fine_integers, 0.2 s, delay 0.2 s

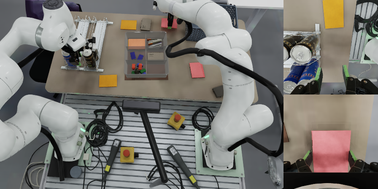R 706 -129 30, 0 0 -100, 100 -3 0, 75. L 290 337 190, 0 0 -100, -99 -11 0, 46. Camera -281 -1 1082, 41 2 -91, 6 -100 1
70611,-12926,2957,22472,21912,18,7482,29038,33736,18998,23395,-20942,-7,4558

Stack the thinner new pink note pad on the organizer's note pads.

64823,-6127,10051,22032,22347,-100,6460,29048,33735,19018,23382,-20958,-19,4553
